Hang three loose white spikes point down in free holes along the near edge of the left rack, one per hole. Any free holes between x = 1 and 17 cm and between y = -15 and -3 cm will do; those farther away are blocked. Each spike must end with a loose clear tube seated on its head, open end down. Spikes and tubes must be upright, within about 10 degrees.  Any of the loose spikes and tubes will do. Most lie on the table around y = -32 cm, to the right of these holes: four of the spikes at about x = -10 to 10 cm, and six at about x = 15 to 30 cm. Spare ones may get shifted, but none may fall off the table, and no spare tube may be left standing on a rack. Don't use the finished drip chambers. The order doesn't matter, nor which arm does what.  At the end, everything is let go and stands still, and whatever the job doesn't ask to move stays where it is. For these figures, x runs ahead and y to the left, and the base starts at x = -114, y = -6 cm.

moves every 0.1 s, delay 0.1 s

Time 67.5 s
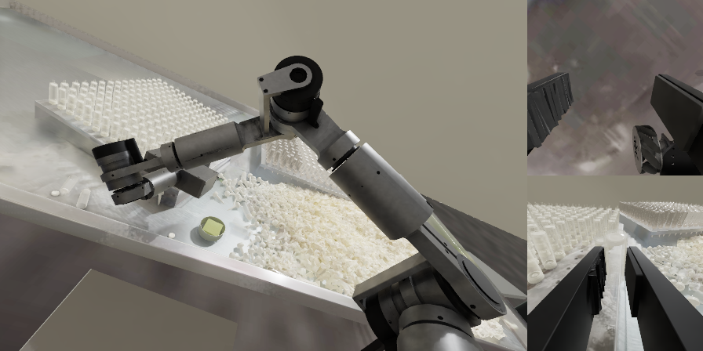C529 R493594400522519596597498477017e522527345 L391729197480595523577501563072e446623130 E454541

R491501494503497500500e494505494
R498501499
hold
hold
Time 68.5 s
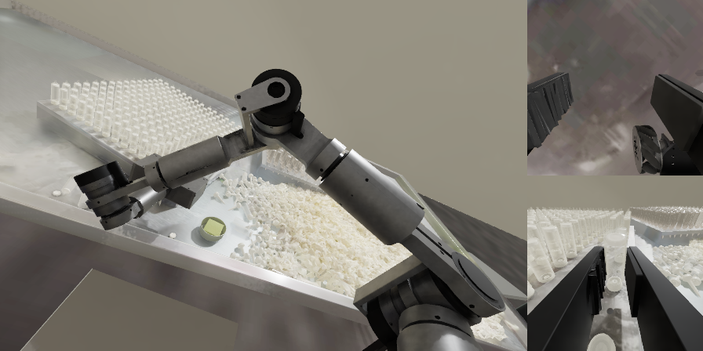C529 R491597399520516597598499479017e519532342 L391729197480595523578501563072e446623130 E454541

hold
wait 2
R499501500
R498502499501500501500
R499503500
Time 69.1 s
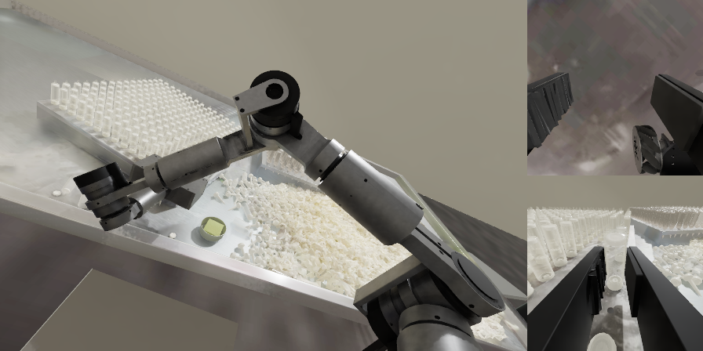C529 R491597399520515597598500480017e518532342 L391729197480595523578501563072e446623130 E454541

R499504500
R500504500
R500503501
R500501502
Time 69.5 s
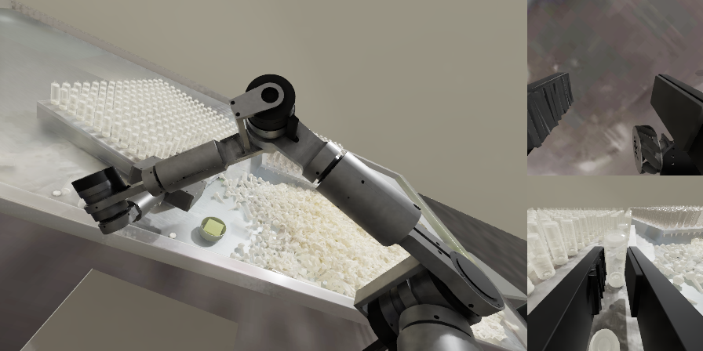C529 R491598399520515597598500480017e518534342 L391729197480595523578501563072e446623130 E454541

R500501502
R500501502
R500501502498500501500
R500502502495500501500
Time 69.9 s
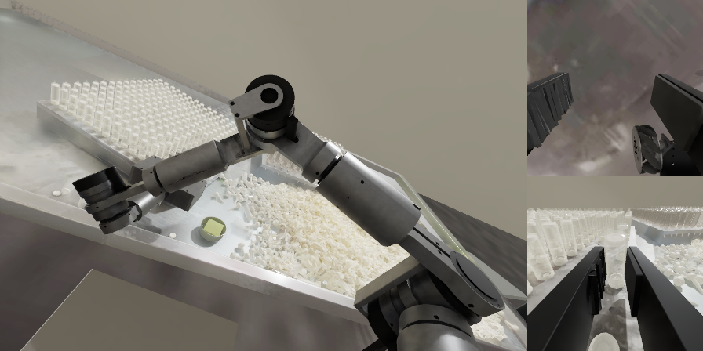C529 R491599400520516597598500480017e519533342 L391729197480595523578501563072e446623130 E454541

R500502502493500501500
R500501502493500502500
R500500502496500502500
R500501502494500502500
